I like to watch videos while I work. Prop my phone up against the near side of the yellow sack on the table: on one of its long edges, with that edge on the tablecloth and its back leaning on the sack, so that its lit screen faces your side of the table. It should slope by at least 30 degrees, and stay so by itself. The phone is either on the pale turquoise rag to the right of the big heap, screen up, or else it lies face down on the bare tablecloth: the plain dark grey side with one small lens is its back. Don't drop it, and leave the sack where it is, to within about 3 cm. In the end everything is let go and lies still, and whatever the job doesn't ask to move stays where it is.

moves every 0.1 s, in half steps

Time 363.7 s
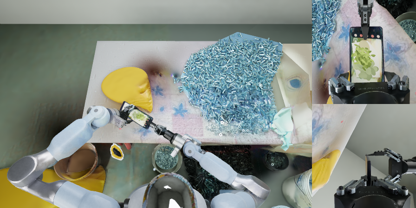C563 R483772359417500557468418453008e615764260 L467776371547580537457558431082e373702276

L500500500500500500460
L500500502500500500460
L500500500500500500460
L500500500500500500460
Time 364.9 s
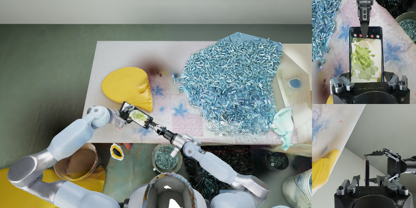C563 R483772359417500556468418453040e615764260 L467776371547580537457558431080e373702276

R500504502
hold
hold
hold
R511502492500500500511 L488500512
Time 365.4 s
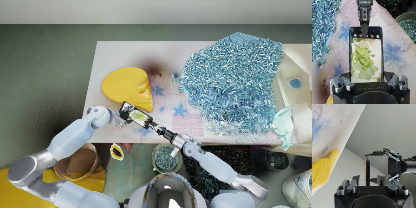C563 R484772359417500556468418453042e616764260 L467776371548580537457558431080e373702276

R522502485500500500511 L473500524
R546500469500500500534 L448508558504494499490
R562496456500500500529 L434514583506492497490
R562498456500500500538 L428526602508486497490
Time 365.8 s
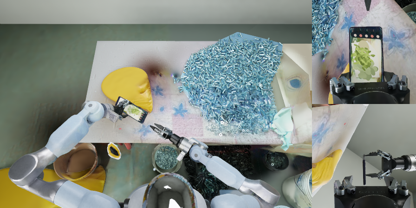C563 R493773353418500557467418453078e623758254 L457778383547578541460561432080e374703278

R551496460500500500524 L430534610510482497490
R534496473500500500521 L437546607512484496490e517536534
R520496483500498500510 L439556606512484496490e522544537
R509496493500498502505 L450570597509482495490
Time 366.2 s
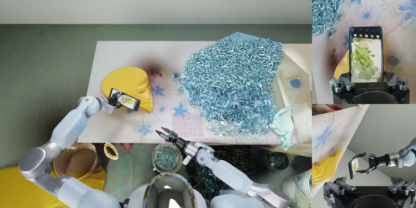C563 R500772348417500556468418453102e628753249 L446787405544572553469568433080e377709285

R504498497 L455578588509482495490
L468580559506488497490
L477580536504492499490
L491556518
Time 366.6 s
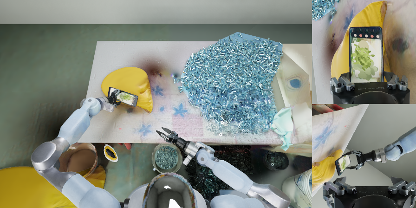C563 R500772348417500556468418453103e629753249 L440801416542569559475571435080e382715291

L495540505
L498516502e504516501
L500506502e502512498
hold
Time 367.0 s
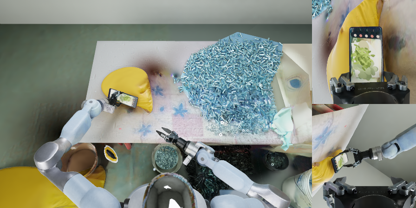C563 R500772348417500556468418453103e629753249 L440805416541569560476571434080e383718292

hold
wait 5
L500504500
L500510500
L500510500
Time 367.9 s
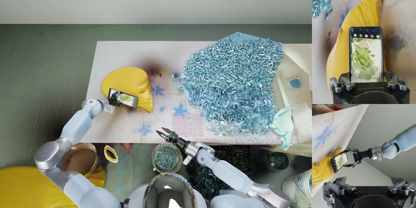C563 R500772348417500556468418453103e629752249 L440806416541569560476571434080e383719292

L500510500
L500512500
L500512500
L500512500
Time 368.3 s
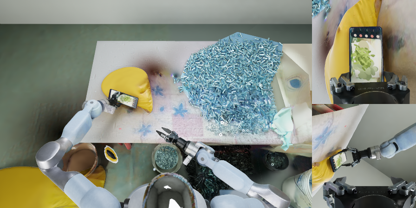C563 R500772348417500556468418453103e629752249 L440808416542569560476572434080e384719292

L500512500
L500512500
L500512500
L500510500
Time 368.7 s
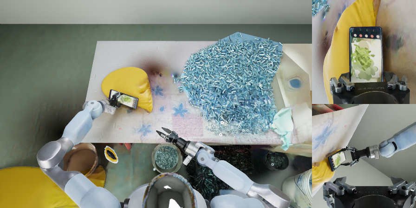C563 R500772348417500556468418453103e629752249 L440810416542569560476572435080e384720293

L500510498
L500510500
L500512500
L500512500
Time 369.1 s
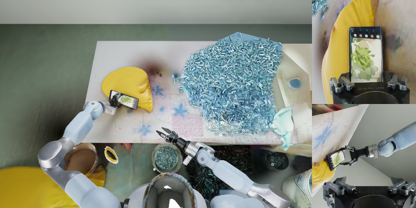C563 R500772348417500556468418453103e629752249 L440812416542569560476572435080e385721293

L498512498
L498512500
L500516498
L499520494
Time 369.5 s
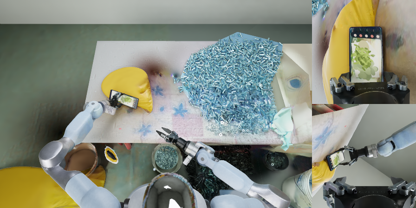C563 R500772348417500556468418453103e629752249 L440812417542568561476573435080e385721293

L500500500500500500490
hold
hold
hold
L500500502500500500514
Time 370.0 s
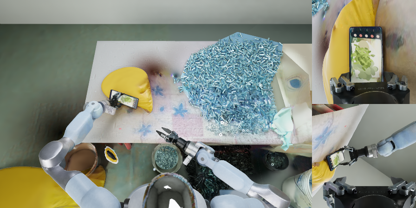C563 R500772348417500556468418453103e629752249 L440812418542568561476573435080e385722294

L503498504500500500507
L503494506500500500514
L501494506500500500508
L499490504500500500511
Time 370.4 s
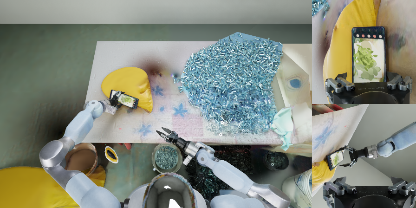C563 R500772348417500556468418453103e629752249 L441811418542568560476572435093e385721294

L498488500500500500507
L493480493502500500508
L490474485502500500505
L480458473
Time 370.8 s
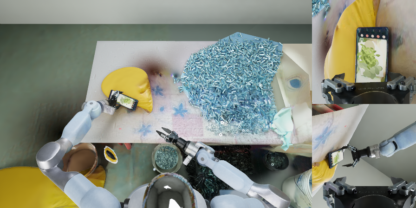C563 R500772348417500556468418453103e629752249 L438808416542568560476572435102e383719291

L476446463
L473444457
L477446455
L482458464
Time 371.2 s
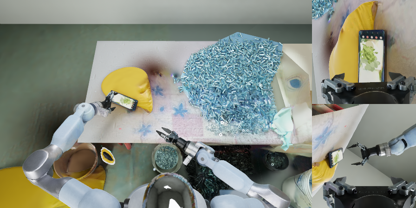C563 R500772348417500556468418453103e629752249 L432797408542568561476573436102e376714282

L489470477
L500488488
L501494496
hold
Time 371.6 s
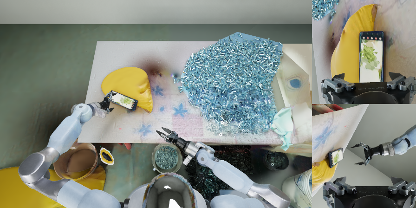C563 R500772348417500556468418453103e629752249 L432795406542568561476573436102e375712279

hold
hold
hold
hold
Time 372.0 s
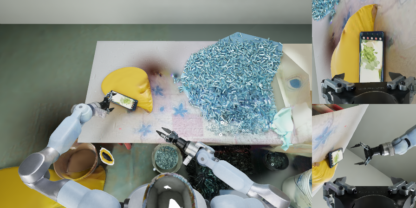C563 R500772348417500556468418453103e629752249 L432795406542568561476573436102e375712279

hold
hold
hold
hold
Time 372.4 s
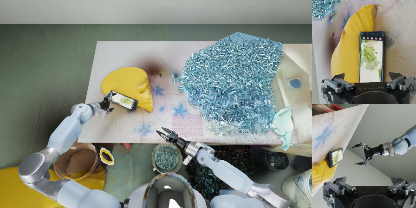C563 R500772348417500556468418453103e629752249 L432795406542568561476573436102e375712279

hold
hold
hold
hold
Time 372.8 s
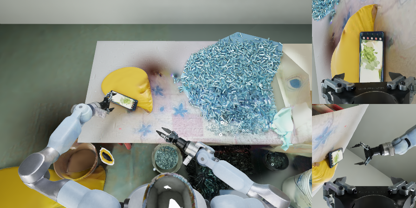C563 R500772348417500556468418453103e629752249 L432795406542568561476573436102e375712279

done
